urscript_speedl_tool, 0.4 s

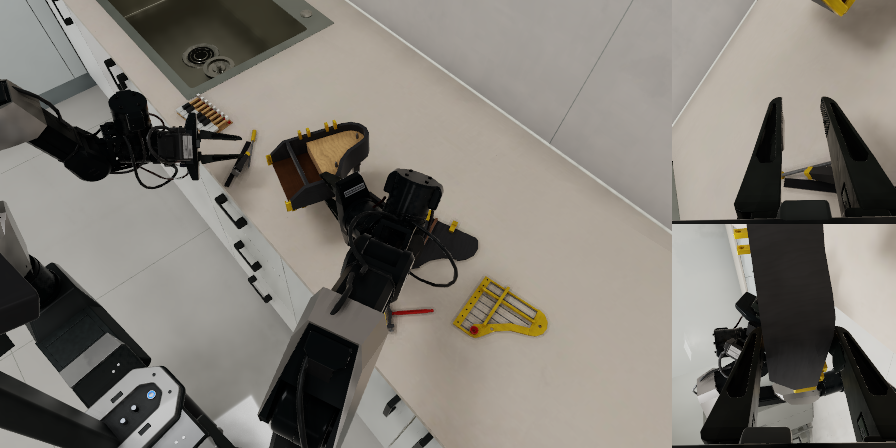R -18 610 439, -54 33 78, 13 94 -31, 40. L -192 653 566, 97 18 15, -1 66 -75, 27. Camera 750, -1 85 52, 100 1 0

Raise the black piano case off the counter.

speedl(in_tool([-0.001, -0.001, 0.001, -0.01, 0.00, 0.00]), a=5) # right
rq_move(255) # right
speedl(in_tool([0.074, 0.019, 0.043, 0.25, -0.13, 0.59]), a=5) # left
rq_move(192) # left
